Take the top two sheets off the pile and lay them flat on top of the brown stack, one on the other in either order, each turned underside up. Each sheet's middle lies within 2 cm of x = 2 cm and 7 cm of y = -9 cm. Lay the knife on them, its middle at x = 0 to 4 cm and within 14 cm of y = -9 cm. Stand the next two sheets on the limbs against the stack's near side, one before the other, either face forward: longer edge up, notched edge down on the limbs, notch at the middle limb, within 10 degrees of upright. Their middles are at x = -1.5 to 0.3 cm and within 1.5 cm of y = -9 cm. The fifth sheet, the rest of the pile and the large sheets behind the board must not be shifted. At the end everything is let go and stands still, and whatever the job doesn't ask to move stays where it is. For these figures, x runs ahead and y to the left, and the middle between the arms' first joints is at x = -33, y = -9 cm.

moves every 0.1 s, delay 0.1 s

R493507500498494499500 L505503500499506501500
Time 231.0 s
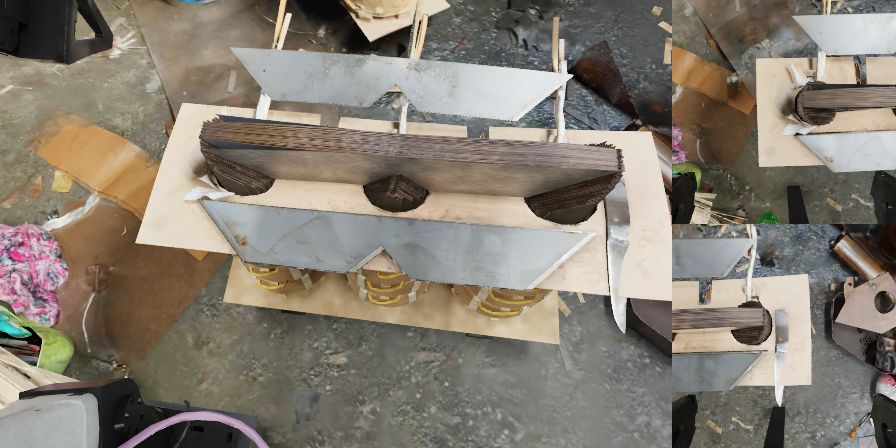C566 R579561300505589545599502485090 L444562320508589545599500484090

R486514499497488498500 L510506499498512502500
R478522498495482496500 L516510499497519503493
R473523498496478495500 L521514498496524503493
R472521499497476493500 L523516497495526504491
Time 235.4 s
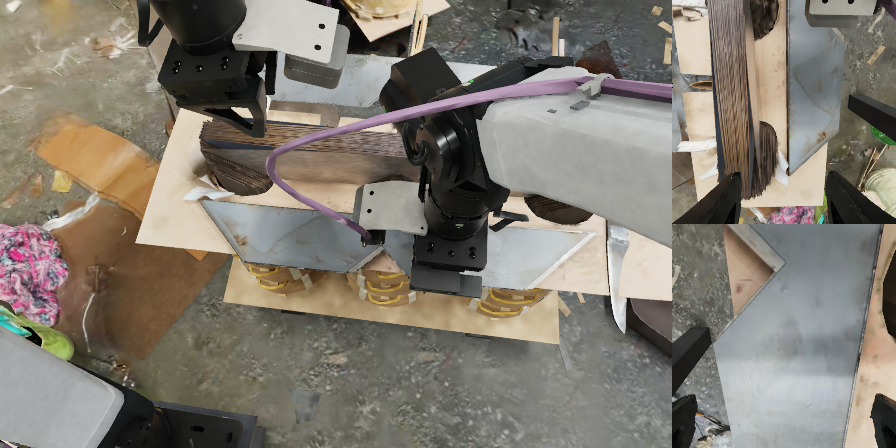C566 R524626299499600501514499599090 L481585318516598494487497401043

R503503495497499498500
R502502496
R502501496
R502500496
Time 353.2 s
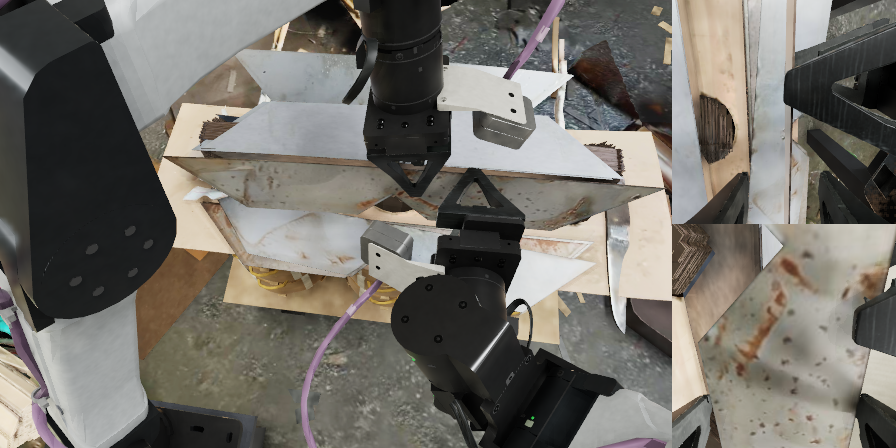C566 R529605304513527595501404528075 L516599307513595472487473404035

L500497499500500500486
L500497499500500500486
L500497500500500500488
L501497501501500499491
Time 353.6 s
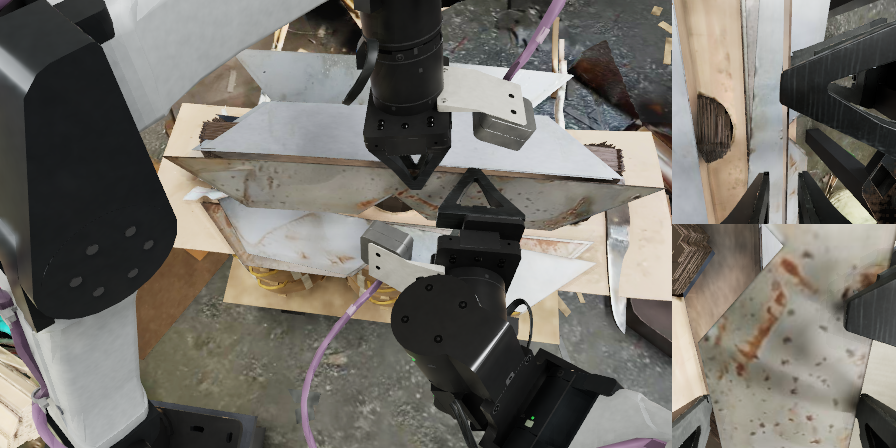C566 R529605304513527595501404528075 L516599307512595471487473405011

L501497501501500499494
L501498502
L501498502
L501497502
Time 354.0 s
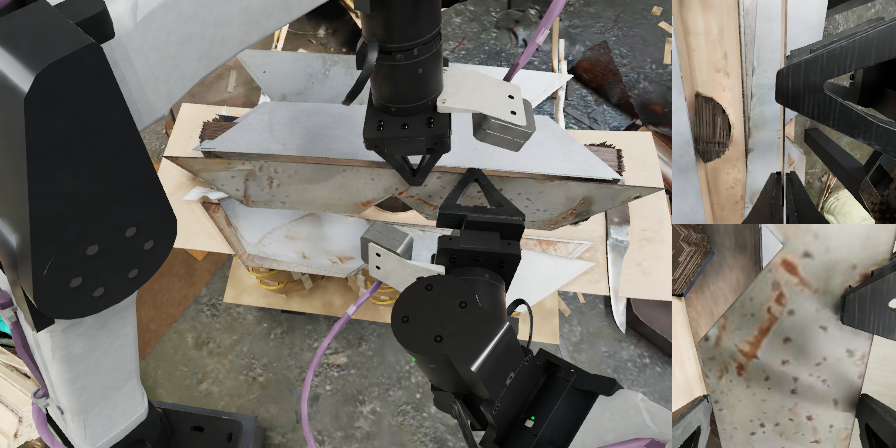C566 R529605304513527595501404528075 L516599306512595471487472405002

L501498502
L501498502
L501498502
R500500500500500500516 L501497502
R500500500500500500516 L501498502
R500501500500500500512 L501498502
R501504499 L501497502
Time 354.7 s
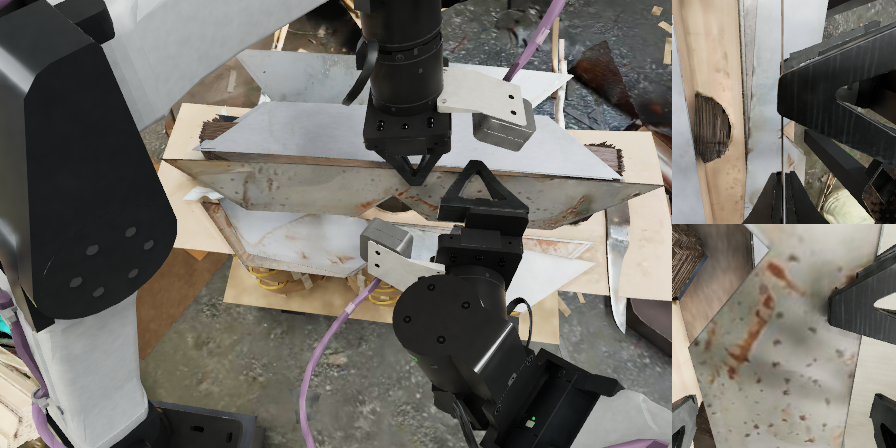C566 R528604304513526596503404526089 L516599306512595471488472405001

R501505499498500498500 L501497502
R501506499498500497500 L501498502
R501502485497500497500 L501498502
R501499471495500497500 L501498502
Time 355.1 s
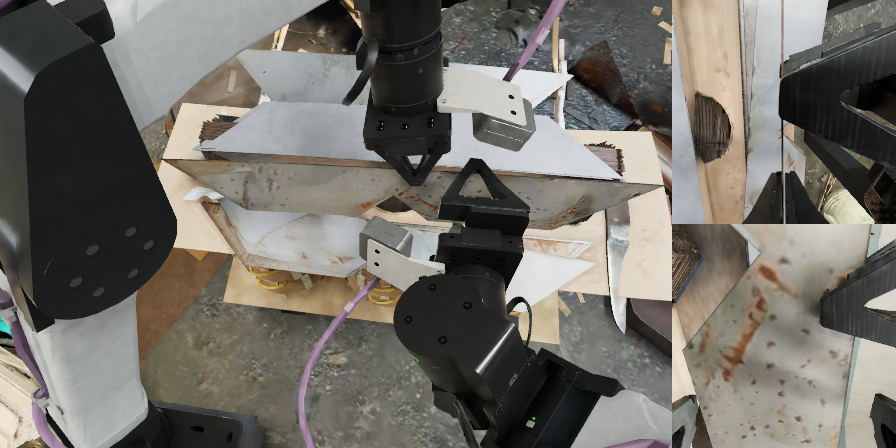C566 R528603304513526596504403525089 L516599306512595471488472405001

R509501466489500498500 L501498502
R518507468483501497500 L501498503
R528516476475502494500 L501498503
R532523478469501492500 L501498502
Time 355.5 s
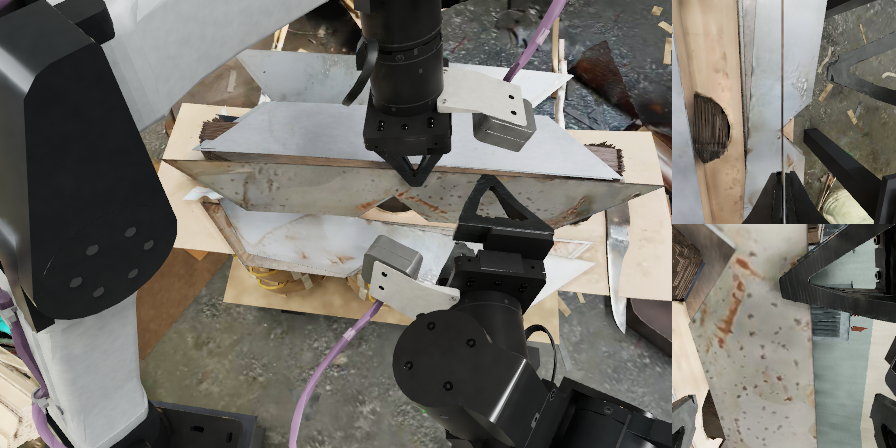C566 R528598297509528596511404527089 L516599306512595471488472405001

R533528479465499493500 L501498502
R532529478463497494500 L501498502
R529528476462495496500 L502506508507501499500
R525526475462493497500 L502513513512501499500
